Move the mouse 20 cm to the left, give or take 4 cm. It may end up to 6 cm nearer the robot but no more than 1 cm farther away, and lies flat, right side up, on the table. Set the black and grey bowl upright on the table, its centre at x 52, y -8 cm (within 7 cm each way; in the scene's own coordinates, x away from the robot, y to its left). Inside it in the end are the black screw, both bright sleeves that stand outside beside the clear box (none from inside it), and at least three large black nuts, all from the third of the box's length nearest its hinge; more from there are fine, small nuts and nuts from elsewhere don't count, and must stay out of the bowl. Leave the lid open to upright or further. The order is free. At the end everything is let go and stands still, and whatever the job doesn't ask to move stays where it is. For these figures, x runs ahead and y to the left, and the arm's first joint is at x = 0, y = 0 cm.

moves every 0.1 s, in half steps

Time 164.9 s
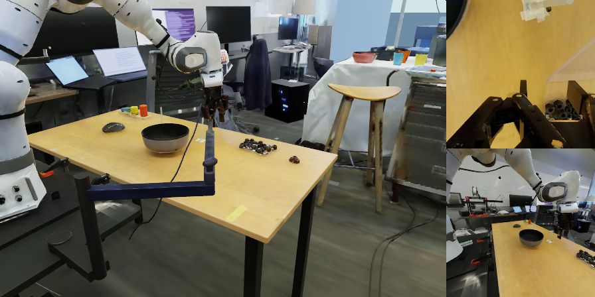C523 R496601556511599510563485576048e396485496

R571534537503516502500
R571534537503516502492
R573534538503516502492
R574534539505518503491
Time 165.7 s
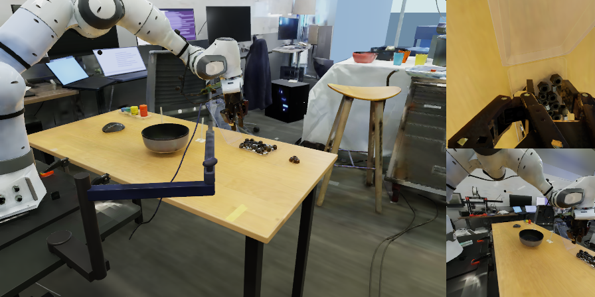C523 R516606561514598512573481566034e407501501

R540532531503510502500
R531532530502510504500
R528530528502510504500
R522532525502508504500
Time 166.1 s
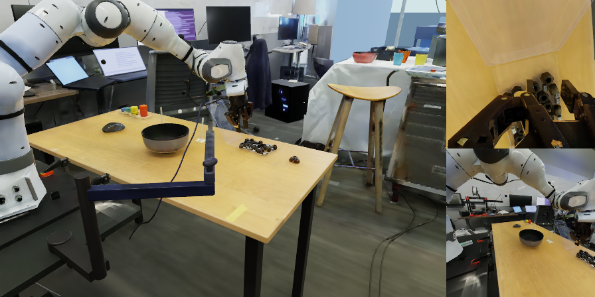C523 R520609563516598513575480563034e410507501

R517532522502506504500
R512534519502504504500
R510534518
R509532517
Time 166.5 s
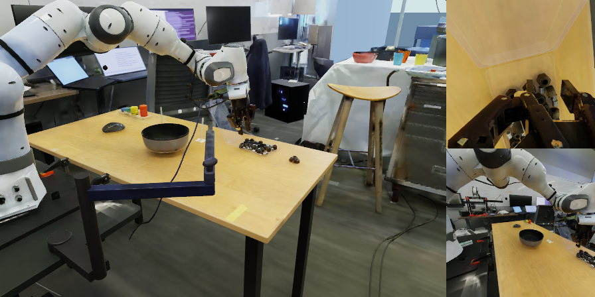C523 R522612564516598513575480563034e412511502

R507528516
R504522514
R501518514501504505500
R499514513501504505500
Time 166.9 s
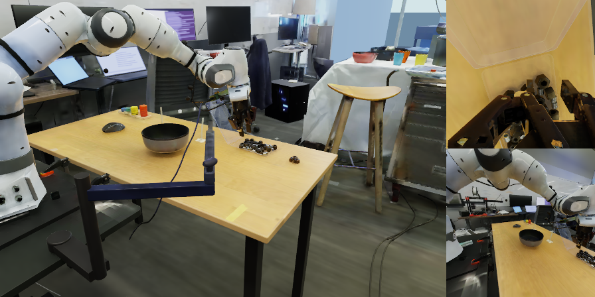C523 R523613564516598513575479563034e412513502

R497512512501504505500
R497514512
R496514511
R497514510
R497514510
R497514510
R497514510
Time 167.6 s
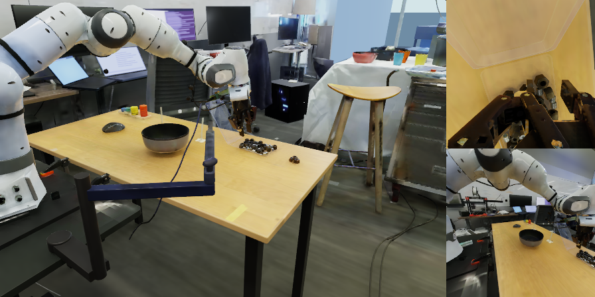C523 R523613565516598513576480562034e413514502

R496514511
R497512510
R500510507
R500506504
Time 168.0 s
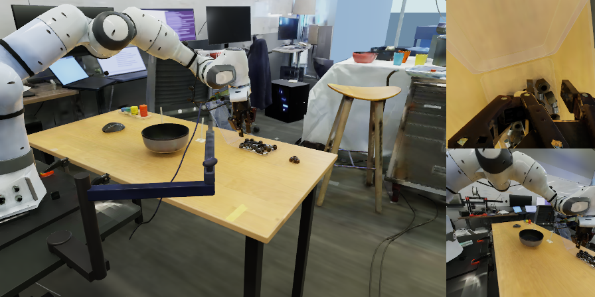C523 R523615565515598513576480562034e413515502

R500504504
R500502504
R498502503
R498504503
R499504502
R499504502
R499504502
R498504503
R498504503
R498502503
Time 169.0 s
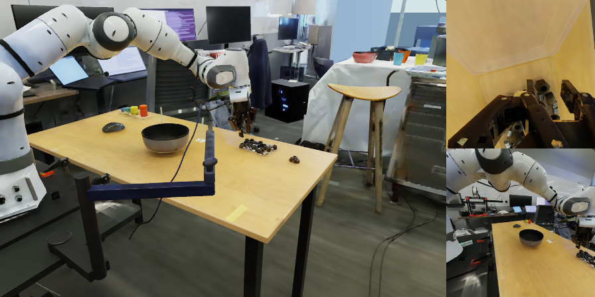C523 R523615566514598513577481561034e413515502

hold
hold
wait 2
R500506500499502502500
R498510499499506502500
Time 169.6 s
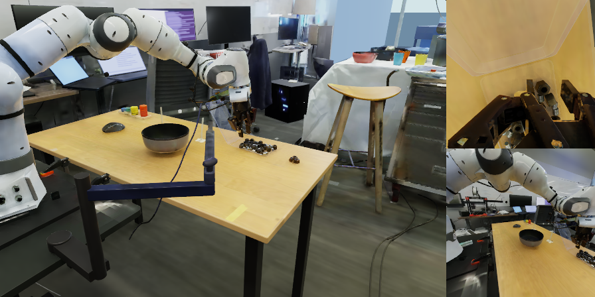C523 R523615566514598513577481561034e414516502

R500518500501508503500
R502522501501508503500
R504518500
R506518501
